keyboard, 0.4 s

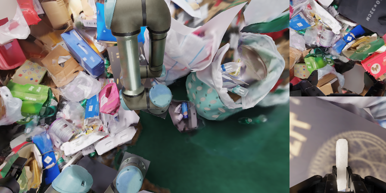R -87 1128 459, -5 100 8, 53 10 -84, 19. L -446 592 -146, -44 89 13, -34 -3 -94, 87. Camera 1308, 0 98 22, 100 0 0

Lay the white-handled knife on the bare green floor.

R> w1 x19
